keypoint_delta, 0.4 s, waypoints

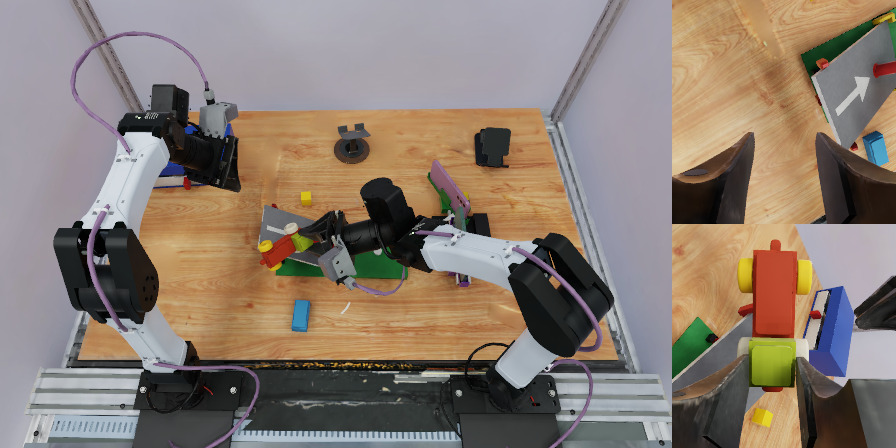R -74 782 443, -95 31 -8, -31 -82 47, 32. L -236 762 572, 42 82 38, 86 -23 -45, 41. Camera 958, -2 85 52, 100 2 0

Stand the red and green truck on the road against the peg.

R502475514490472512511530491 L469537525468497553466484531
